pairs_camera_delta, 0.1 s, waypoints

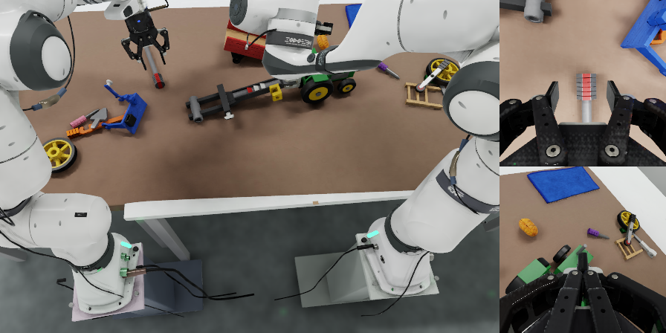R 210 -374 939, 68 -15 72, 71 35 -61, 0. L -302 -325 1078, 14 72 68, -93 33 -15, 58. Camera 914, 0 -44 -90

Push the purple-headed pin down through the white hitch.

R: position x=+5 y=+1 z=+0 rotation rx=+0.0 ry=-0.4 rz=+1.3 grip=+40 | L: position x=+0 y=+0 z=+0 rotation rx=-0.1 ry=-0.3 rz=-0.3 grip=+1
